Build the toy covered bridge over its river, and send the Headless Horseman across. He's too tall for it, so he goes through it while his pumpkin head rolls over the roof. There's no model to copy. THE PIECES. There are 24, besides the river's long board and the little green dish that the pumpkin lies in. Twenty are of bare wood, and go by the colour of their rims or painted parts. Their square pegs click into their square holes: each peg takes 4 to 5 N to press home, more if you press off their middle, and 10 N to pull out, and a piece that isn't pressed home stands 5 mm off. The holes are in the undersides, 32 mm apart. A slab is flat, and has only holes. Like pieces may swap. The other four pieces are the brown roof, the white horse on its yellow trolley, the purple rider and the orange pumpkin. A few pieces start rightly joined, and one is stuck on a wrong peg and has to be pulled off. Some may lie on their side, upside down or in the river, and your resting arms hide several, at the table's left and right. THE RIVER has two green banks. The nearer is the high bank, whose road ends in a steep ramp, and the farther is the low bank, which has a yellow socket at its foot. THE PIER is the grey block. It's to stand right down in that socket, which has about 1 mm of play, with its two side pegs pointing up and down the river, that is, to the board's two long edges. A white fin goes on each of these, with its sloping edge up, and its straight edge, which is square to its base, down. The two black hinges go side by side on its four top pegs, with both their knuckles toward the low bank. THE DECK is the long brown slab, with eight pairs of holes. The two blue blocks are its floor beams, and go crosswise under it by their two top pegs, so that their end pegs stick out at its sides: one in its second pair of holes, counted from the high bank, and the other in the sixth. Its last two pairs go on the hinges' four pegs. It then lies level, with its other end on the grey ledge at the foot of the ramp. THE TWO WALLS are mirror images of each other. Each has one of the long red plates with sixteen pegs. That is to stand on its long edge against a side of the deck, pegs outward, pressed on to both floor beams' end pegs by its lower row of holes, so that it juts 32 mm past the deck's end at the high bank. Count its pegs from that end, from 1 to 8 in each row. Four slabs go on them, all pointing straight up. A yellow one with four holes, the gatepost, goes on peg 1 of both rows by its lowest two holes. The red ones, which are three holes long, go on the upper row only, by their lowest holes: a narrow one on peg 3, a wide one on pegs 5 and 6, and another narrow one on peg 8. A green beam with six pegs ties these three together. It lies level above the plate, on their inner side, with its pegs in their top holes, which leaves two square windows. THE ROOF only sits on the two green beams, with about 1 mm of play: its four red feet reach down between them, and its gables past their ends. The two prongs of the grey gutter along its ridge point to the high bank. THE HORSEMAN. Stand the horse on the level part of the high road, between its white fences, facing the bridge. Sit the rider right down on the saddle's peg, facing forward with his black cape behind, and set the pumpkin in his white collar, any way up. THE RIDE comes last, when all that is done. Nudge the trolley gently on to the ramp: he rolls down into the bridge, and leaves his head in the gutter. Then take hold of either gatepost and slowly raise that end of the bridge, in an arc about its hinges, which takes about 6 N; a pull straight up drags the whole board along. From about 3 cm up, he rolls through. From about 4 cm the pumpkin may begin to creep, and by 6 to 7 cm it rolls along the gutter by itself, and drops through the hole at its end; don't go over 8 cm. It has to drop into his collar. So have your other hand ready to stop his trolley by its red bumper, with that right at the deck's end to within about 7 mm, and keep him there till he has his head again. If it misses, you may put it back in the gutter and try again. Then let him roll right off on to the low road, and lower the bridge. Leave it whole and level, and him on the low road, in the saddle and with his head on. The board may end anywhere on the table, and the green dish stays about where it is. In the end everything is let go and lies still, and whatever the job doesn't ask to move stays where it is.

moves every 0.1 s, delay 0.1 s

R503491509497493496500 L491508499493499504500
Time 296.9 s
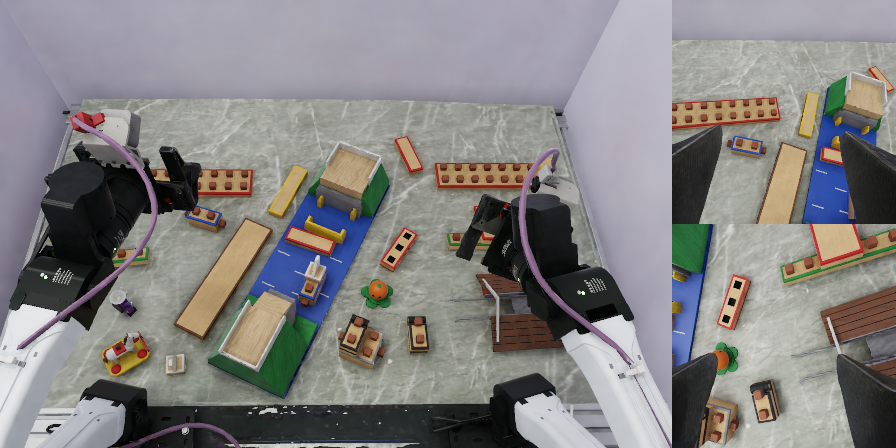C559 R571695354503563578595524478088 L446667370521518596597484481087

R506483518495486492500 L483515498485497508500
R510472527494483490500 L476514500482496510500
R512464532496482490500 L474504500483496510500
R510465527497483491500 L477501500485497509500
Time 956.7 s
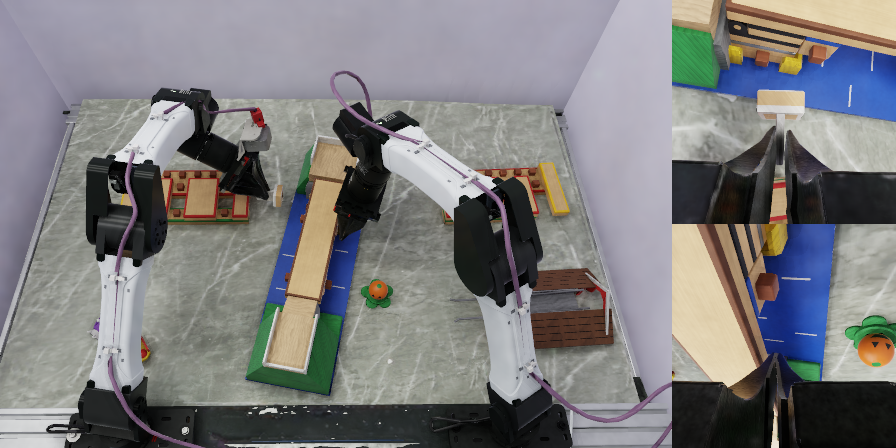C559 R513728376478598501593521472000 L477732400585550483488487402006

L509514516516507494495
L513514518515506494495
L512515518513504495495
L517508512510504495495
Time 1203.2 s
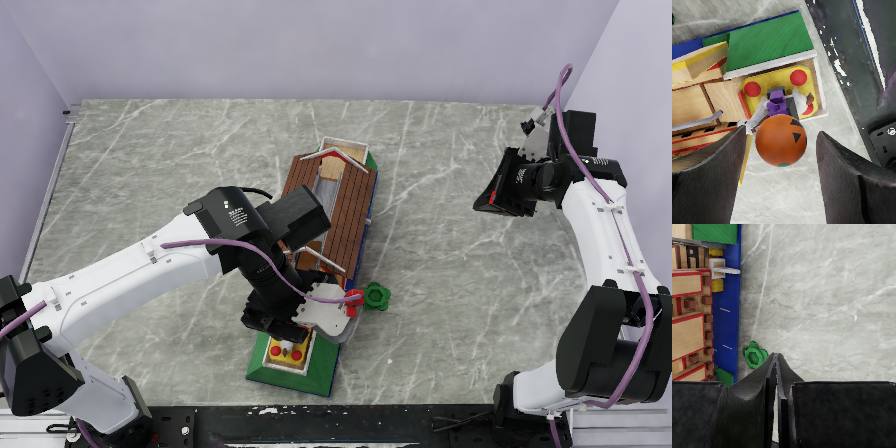C559 R567704382457573553584553494000 L494697321537591479454498411051

R461501524504493522500 L494478499501500500500
R459501524503492524500 L498477497503501499500
R465498522504492520500 L500480498504501499500
R462501522502491522500 L508481493509501495500
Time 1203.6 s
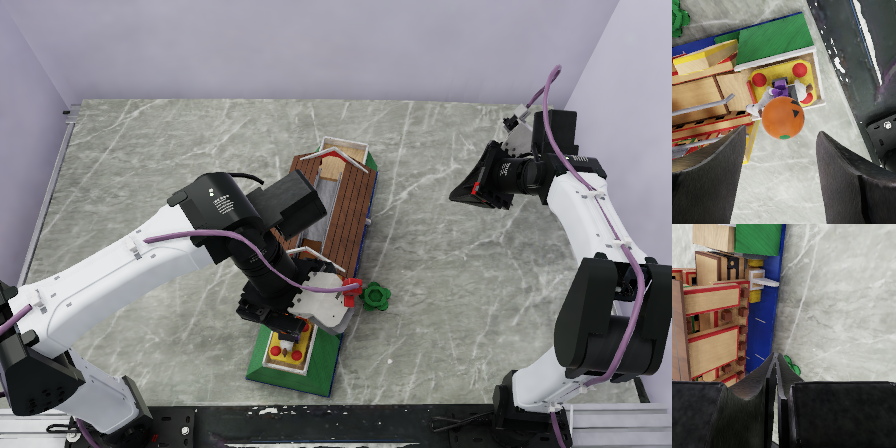C559 R558707388443565550574568497000 L494688322540590482454503411051

R459500522501490523500 L513485485512502493500
R465497519502491520500 L513488485511502493500
R462498520500489521500 L515483482515502489500
R460494523501488522500 L517482482517500487500
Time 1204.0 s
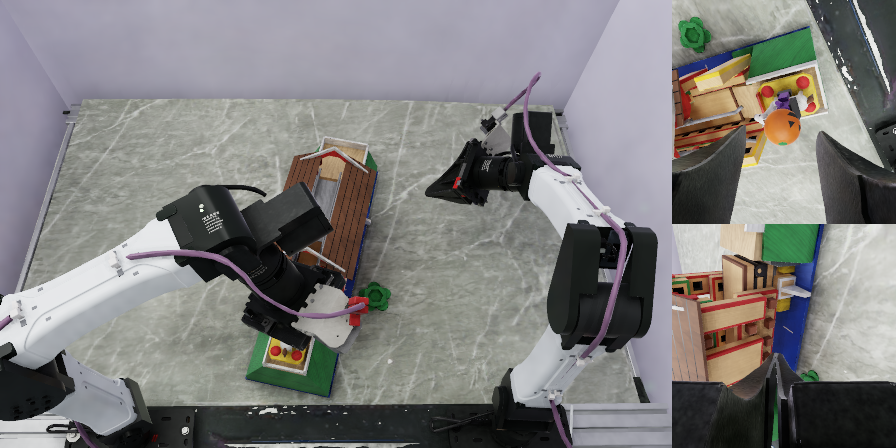C559 R549712392430557544562579497000 L498684316544589489450514414051

R466490521502490519500 L516487484514500490500
R464490522501488520500 L519484482515499487460
R463488521500487521500 L522482483517497486460
R468486521502488519500 L520485486515497487460
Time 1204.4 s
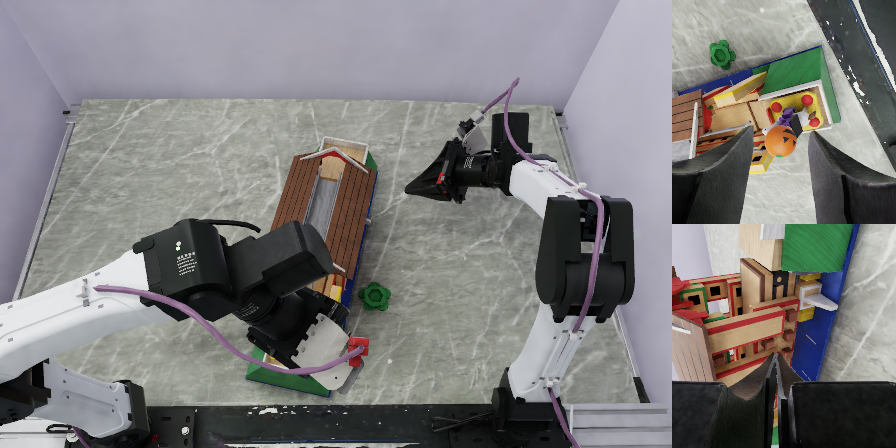C559 R540715398419547536549587496000 L502680308552586499448530420013

R464491520499487520500 L520483481513495483486
R462492519497485521500 L518483485512490479495
R468488518499487518500 L514487490509490481500
R467491518499487517500 L511488488504490480500
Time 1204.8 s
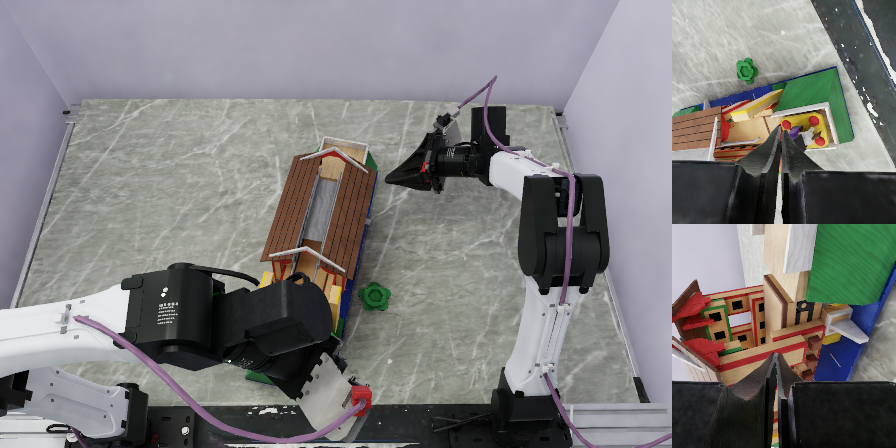C559 R530718405410535526535593495000 L506678298562578507451545426000

R466493517499487516500 L507490493499488480500
R468491519500488515500 L505494494498488482500
R464500512501489511500 L498499495492490485500
R461505502501491507500 L493504502486489487500
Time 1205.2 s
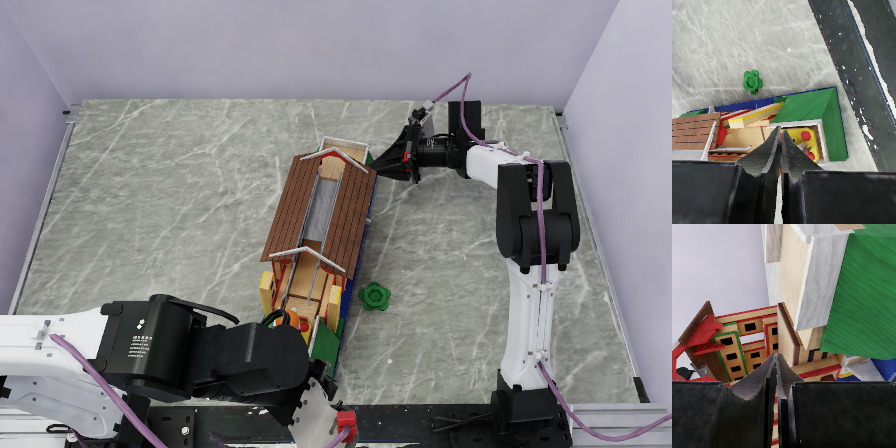C559 R522721411405527518526596493000 L505678295570571511462550422000

R468501500502493505500 L493505506487490490500
R478496500504495505500 L489513510484490492500
R489494502503497504500 L488519511482491494500
R496494503503498503500 L491519509485493495500
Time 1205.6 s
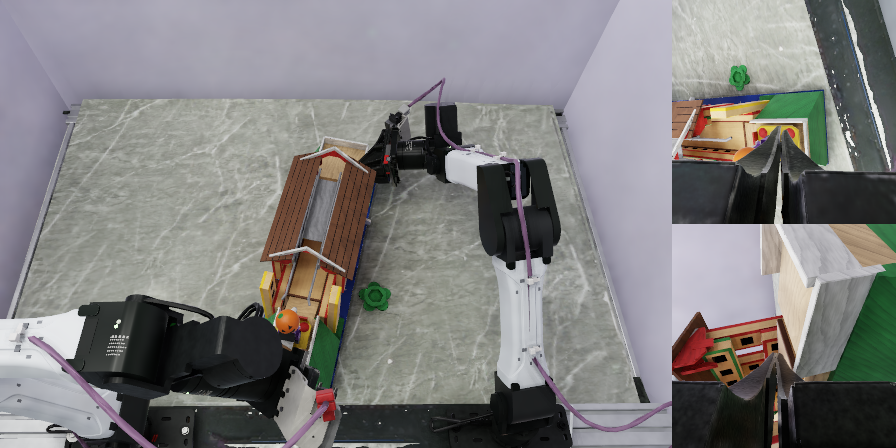C559 R513722410404524513524597494000 L500683299572569510473540412000

R498496502502498502500 L491521509487495497500
R498497501503498502500 L493522508488497498500
R498497502503498502500 L496519506490498498500
R498496501502498502500 L494523510491497501500
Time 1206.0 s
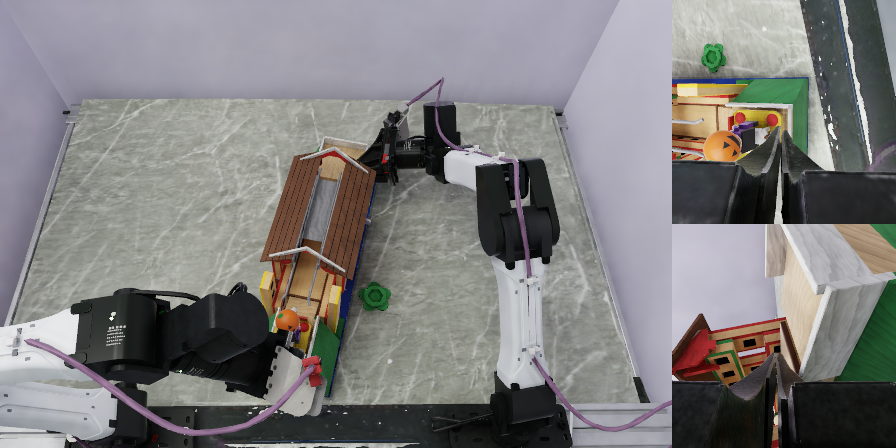C559 R513723410404524513523597494000 L494691304569572507480528406000

R499496501502498502500 L495524508492499501500
R499495500 L497520506494500500500
R500496499 L497522509495500500500
R500498499 L500518508497501499500
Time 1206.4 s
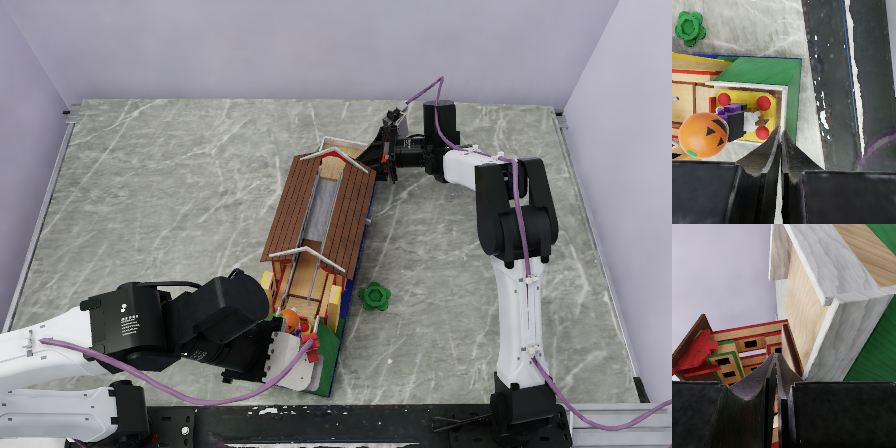C559 R513722411403522513522598496000 L491698306566575504483520403000

L501519508498501499500
L501518508
L503516505500502499500
L503514505
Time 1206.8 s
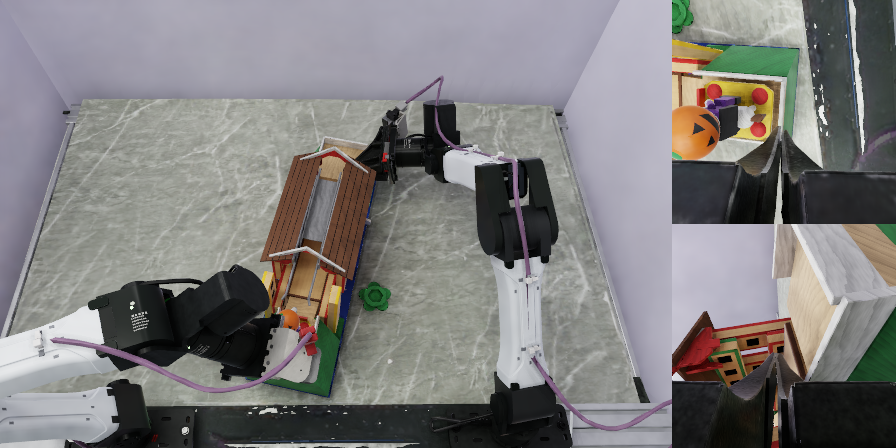C559 R513721410403522512521598496000 L490704308564577502484516403000

L504511505501501498500
L504511505
L503511504501501499500
L503511504
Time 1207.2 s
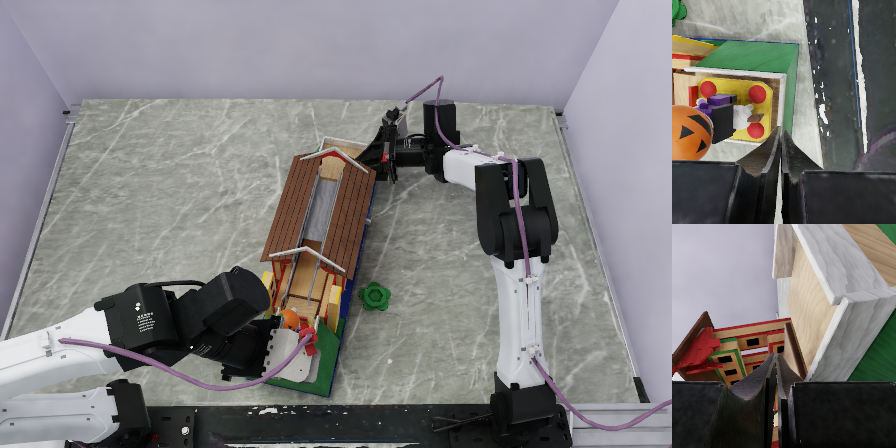C559 R513721411403522512521598497000 L489707309563578502484515402000

L503510504
L504509504
L504506503
L505504503
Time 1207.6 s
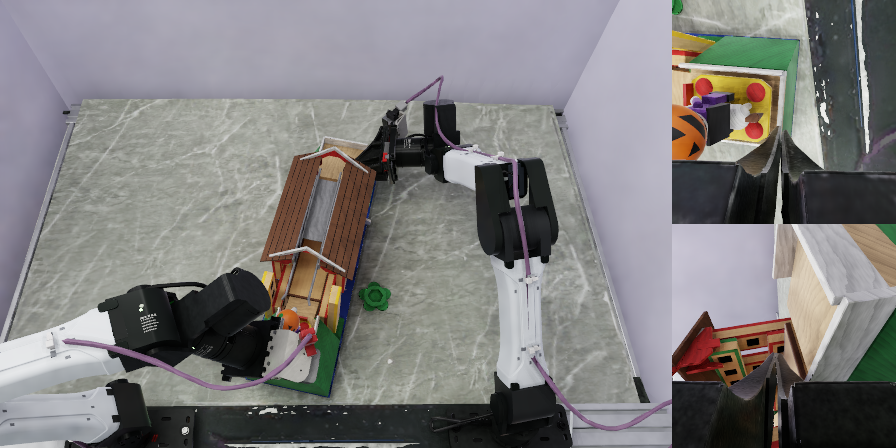C559 R513721411403522512521598497000 L489709309563578502484515402000

L504503502
L504504502
L504504502
L503503502
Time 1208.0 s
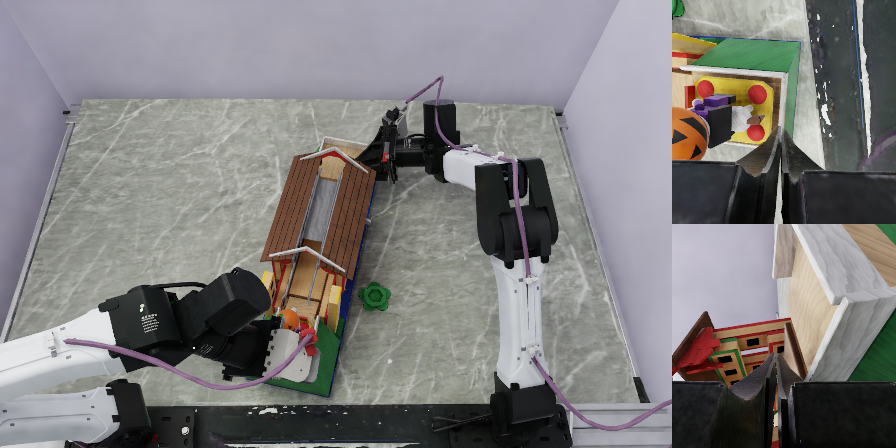C559 R513721411403522512521598497000 L489709309563578502484515403000

L503501501
L502500501
hold
hold
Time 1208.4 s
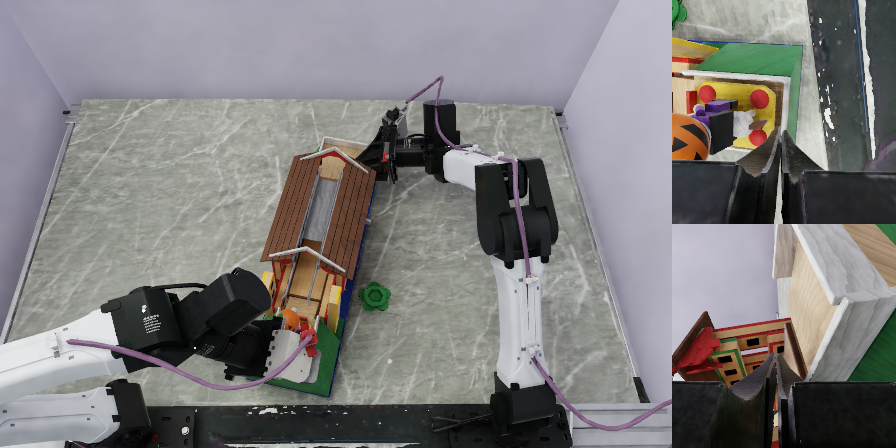C559 R513721411403522512521598497000 L490709310564576502483517403000

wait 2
L499504502
L500507504
L500506506
L502503507
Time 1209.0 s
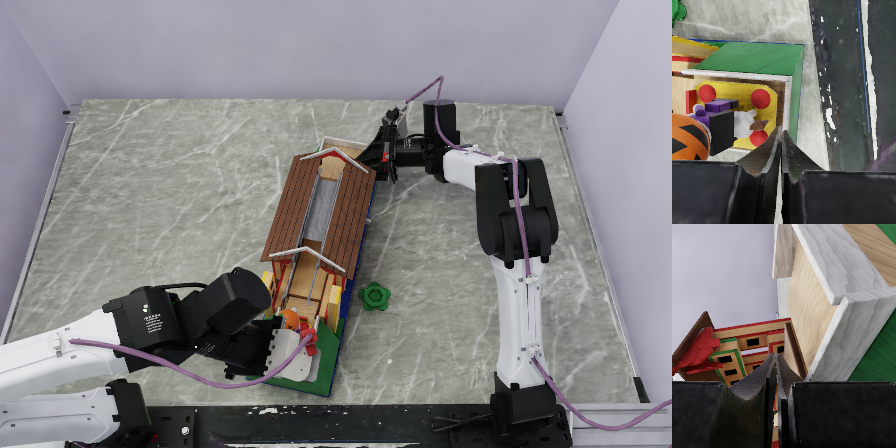C559 R513721411403522512521598497000 L490711311564577502484516403000

L503499508
L504498508
L504497508
L505495509
